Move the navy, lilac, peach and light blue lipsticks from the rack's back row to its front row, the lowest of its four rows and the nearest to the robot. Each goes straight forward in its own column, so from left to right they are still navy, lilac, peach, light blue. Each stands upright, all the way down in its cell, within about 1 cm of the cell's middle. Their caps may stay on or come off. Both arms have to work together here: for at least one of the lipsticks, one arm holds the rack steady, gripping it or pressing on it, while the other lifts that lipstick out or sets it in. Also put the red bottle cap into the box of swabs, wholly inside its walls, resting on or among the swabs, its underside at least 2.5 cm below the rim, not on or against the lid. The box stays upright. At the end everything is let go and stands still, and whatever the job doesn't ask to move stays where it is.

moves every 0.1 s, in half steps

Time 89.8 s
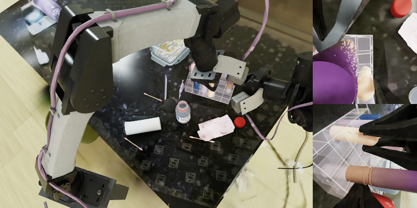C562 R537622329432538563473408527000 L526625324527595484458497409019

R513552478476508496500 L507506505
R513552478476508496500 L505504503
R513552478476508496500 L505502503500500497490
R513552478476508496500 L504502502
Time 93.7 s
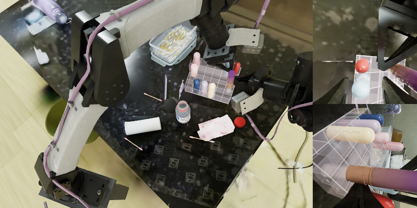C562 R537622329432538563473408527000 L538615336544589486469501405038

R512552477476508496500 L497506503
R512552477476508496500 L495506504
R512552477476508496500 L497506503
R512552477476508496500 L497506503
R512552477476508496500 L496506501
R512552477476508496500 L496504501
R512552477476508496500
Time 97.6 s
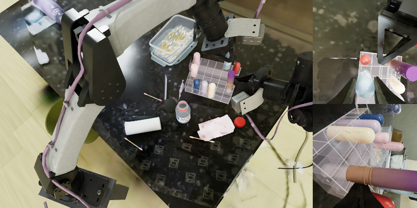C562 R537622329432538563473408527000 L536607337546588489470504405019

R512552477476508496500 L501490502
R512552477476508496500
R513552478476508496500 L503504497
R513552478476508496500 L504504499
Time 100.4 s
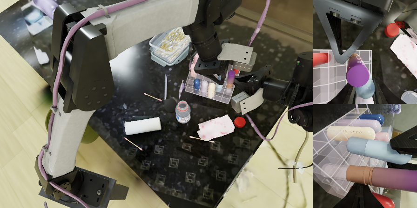C562 R537622329432538563473408527000 L530616324537590476460492409019

R512552477476508496500 L499478490503502495490
R513552478476508496500 L500482487503502495490
R512552477476508496500 L501488486
R512552477476508496500 L501488486
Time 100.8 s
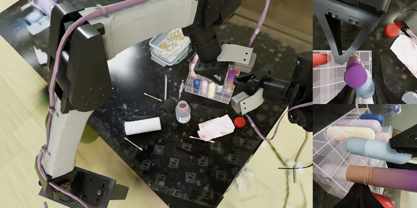C562 R537622329432538563473408527000 L530616323538590477459494409019

R512552477476508496500 L500488487
R512552477476508496500 L499488490
R512552477476508496500 L497488490
R512552477476508496500 L498482494
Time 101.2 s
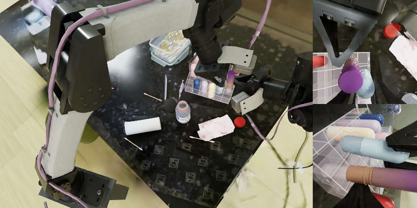C562 R537622329432538563473408527000 L530617322537590476459493409019

R513552478476508496500 L499482496
R513552478476508496500 L500480497
R513552478476508496500 L500478500
R512552477476508496500 L500480500
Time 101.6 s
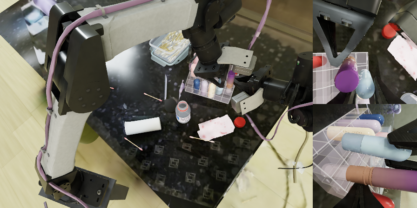C562 R537622329432538563473408527000 L530616322538590476458494409019

R512552477476508496500 L500486500
R513552478476508496500 L500494500
R512552477476508496500
R512552477476508496500
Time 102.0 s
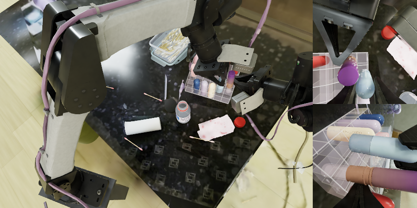C562 R537622329432538563473408527000 L530614322538589477458495409019

R512552477476508496500
R512552477476508496500
R512552477476508496500
R512552477476508496500
R512552477476508496500
R512552477476508496500 L503510500
R512552477476508496500 L507516502502500499490
R513552478476508496500 L508520504
R512552477476508496500 L509520505503502497490
R512552477476508496500 L511518507
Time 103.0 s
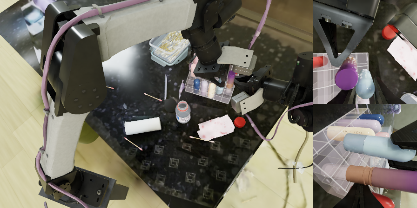C562 R537622329432538563473408527000 L530616322539589478459495409019

R512552477476508496500 L511522507505502496490
R512552477476508496500 L509524505
R513552478476508496500 L507524502
R513552478476508496500 L504518502
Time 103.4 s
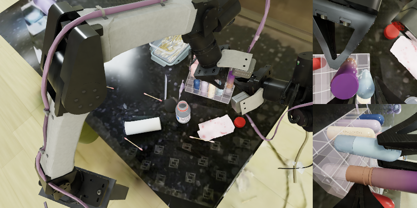C562 R537622329432538563473408527000 L531618322539589478458496409019

R512552477476508496500 L501516502500500500490
R512552477476508496500 L500514500
R512552477476508496500 L498514501
R513552478476508496500 L497518500
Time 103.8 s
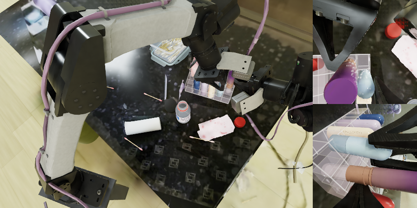C562 R537622329432538563473408527000 L531620322540589478458497409019

R512552477476508496500 L498516501
R512552477476508496500 L501514502
R512552477476508496500 L503514503
R513552478476508496500 L504514505502500499490
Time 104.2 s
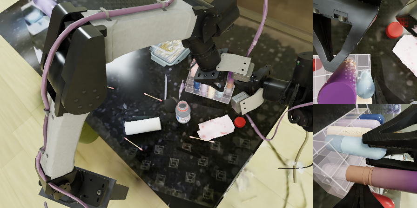C562 R537622329432538563473408527000 L531621322540589479458497409019

R512552477476508496500 L504516505
R512552477476508496500 L505518506503500497490
R512552477476508496500 L506514508
R512552477476508496500 L505516506
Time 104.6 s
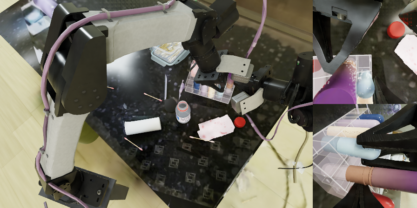C562 R537622329432538563473408527000 L531623322540589479458498409019

R512552477476508496500 L505514506
R512552477476508496500 L505518506
R512552477476508496500 L505520506
R512552477476508496500 L504522505
R512552477476508496500 L502526506
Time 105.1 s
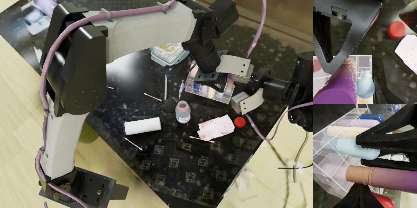C562 R537622329432538563473408527000 L531623322541589479458498409019

R512552477476508496500 L501526504
R512552477476508496500 L500528503
R513552478476508496500 L501528504
R512552477476508496500 L501528504
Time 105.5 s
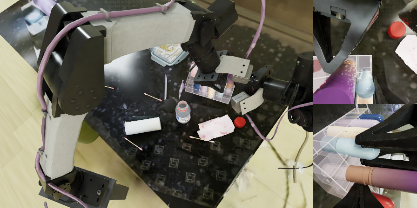C562 R537622329432538563473408527000 L531623322542589480458499409019

R513552478476508496500 L501528504
R512552477476508496500 L501528504
R512552477476508496500 L501528504
R513552478476508496500 L501528504
R513552478476508496500 L501528504
R512552477476508496500 L500528503
R512552477476508496500 L498520501
R512552477476508496500 L496512501497500505490
R512552477476508496500 L494504500495500507490
R512552477476508496500 L493496498495500507490
R512552477476508496500 L494490500495500507490
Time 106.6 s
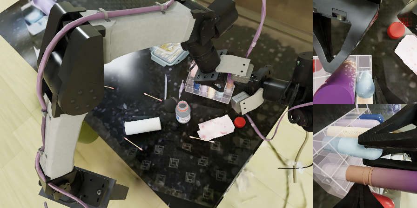C562 R537622329432538563473408527000 L531622322541589480458499409019

R513552478476508496500 L494496500495500507490
R512552477476508496500 L494500500495500507490
R512552477476508496500 L497506500497500505490
R512552477476508496500 L497508500497500505490
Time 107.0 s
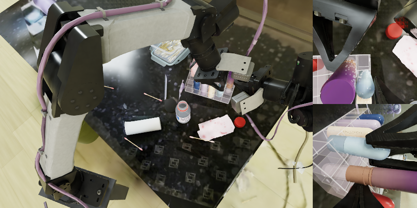C562 R537622329432538563473408527000 L531621322541589479458498409019

R512552477476508496500 L496510501497500505490
R512552477476508496500 L497510500497500505490
R513552478476508496500 L497510500
R512552477476508496500 L497510500
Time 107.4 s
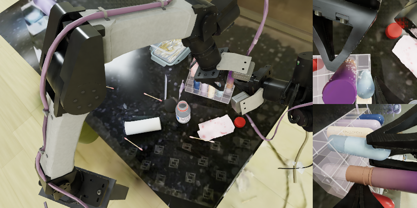C562 R537622329432538563473408527000 L531621322540589479458497409019

R512552477476508496500 L497510500
R512552477476508496500 L497506500
R513552478476508496500 L497502500
R512552477476508496500
R512552477476508496500
R512552477476508496500
R513552478476508496500
R512552477476508496500
R512552477476508496500
R512552477476508496500
R512552477476508496500
R512552477476508496500
R513552478476508496500
R512552477476508496500
R513552478476508496500
R512552477476508496500
R512552477476508496500
R512552477476508496500 L496508498
R512552477476508496500 L496516498
R512552477476508496500 L497520497
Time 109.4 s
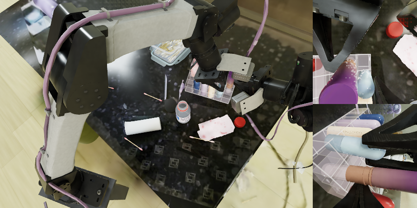C562 R537622329432538563473408527000 L531622322539589478458496409019

R512552477476508496500 L503522500502500496490
R512552477476508496500 L507524505503500495490
R513552478476508496500 L509520508505500493490
R512552477476508496500 L511514507505500493490
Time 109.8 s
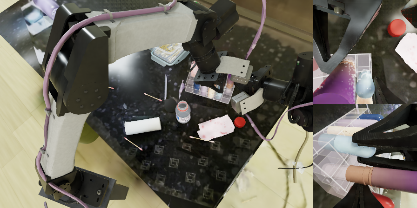C562 R537622329432538563473408527000 L531624322539589479458497409019

R512552477476508496500 L509514505505500493490
R512552477476508496500 L508514504503500495490
R512552477476508496500 L507514505503500495490
R513552478476508496500 L505514503
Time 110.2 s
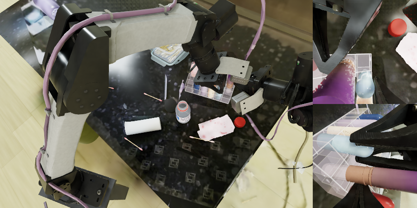C562 R537622329432538563473408527000 L531625322540589479458497409019

R513552478476508496500 L505514503
R512552477476508496500 L505514503
R512552477476508496500 L505514503
R512552477476508496500 L505514503
R512552477476508496500 L505514503
R512552477476508496500 L505514503
R513552478476508496500 L505514503
R513552478476508496500 L505506503
R512552477476508496500 L505498503
R512552477476508496500 L507490505
R512552477476508496500 L508490506
R512552477476508496500 L508490506
R512552477476508496500 L508490506
R513552478476508496500 L508490506
R512552477476508496500 L508490506
R512552477476508496500 L508490506
R512552477476508496500 L507492505
R513552478476508496500 L507492505
R512552477476508496500 L507492505
R512552477476508496500 L505492503
R513552478476508496500 L505492503
R512552477476508496500 L505492503
R512552477476508496500 L505492503
R512552477476508496500 L505492503
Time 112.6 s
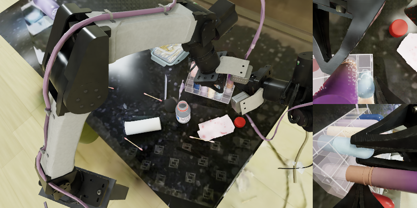C562 R537622329432538563473408527000 L531624322540589479458497409019

R513552478476508496500 L503494500
R512552477476508496500 L503494500
R512552477476508496500 L503494500
R512552477476508496500 L501494502
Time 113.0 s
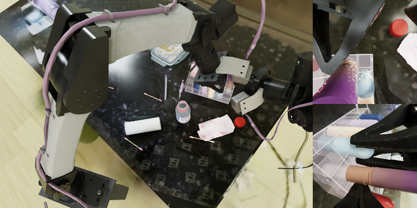C562 R537622329432538563473408527000 L531624322540589480458498409019

R512552477476508496500 L503494500
R512552477476508496500 L503494500
R513552478476508496500 L503494500
R512552477476508496500 L503494500
R512552477476508496500 L503496500
R512552477476508496500 L503496500
R512552477476508496500 L503496500
R512552477476508496500 L503504500
R512552477476508496500 L503510500
R512552477476508496500 L501510502
R512552477476508496500 L501514502
